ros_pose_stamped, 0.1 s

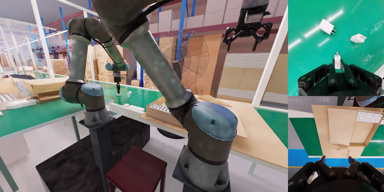R 369 -370 422, 47 -1 -88, 0 100 -1, 87. L 453 574 40, -10 -12 -99, -61 -78 16, 22. Camera -347 -287 380, 79 52 -32, 55 -84 -1
right_pose: {position: {x: 0.3688, y: -0.3698, z: 0.4224}, orientation: {x: 0.001, y: 0.971, z: -0.004, w: 0.241}}
right_gripper: {position: 0.0869}
left_pose: {position: {x: 0.4533, y: 0.5741, z: 0.0403}, orientation: {x: 0.943, y: -0.323, z: -0.027, w: 0.074}}
left_gripper: {position: 0.0222}

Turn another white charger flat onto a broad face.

right_gripper: {position: 0.0876}
left_pose: {position: {x: 0.4574, y: 0.5799, z: 0.0406}, orientation: {x: 0.932, y: -0.319, z: -0.058, w: 0.160}}
left_gripper: {position: 0.0004}
